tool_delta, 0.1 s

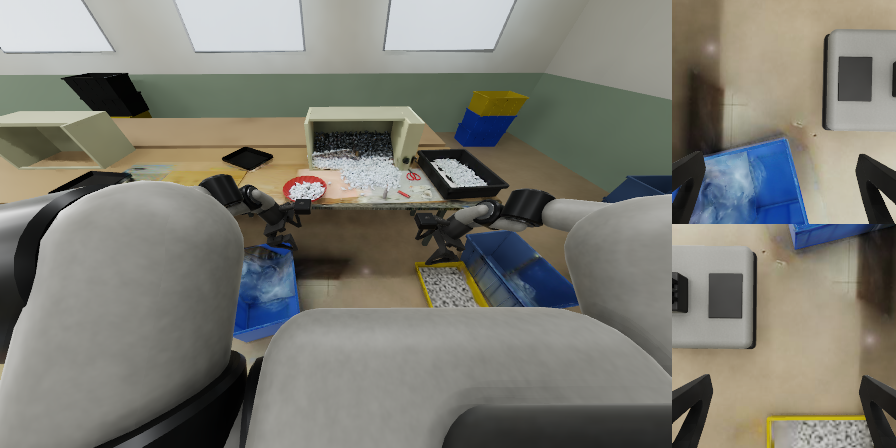R 262 458 334, -45 89 -1, -1 0 100, 89. L -123 441 372, 45 89 2, 1 1 -100, 90. Base. Camera 678, 0 72 69, 100 0 0

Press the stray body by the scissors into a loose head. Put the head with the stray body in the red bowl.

R500500500 L500500500500500500499 B510499500
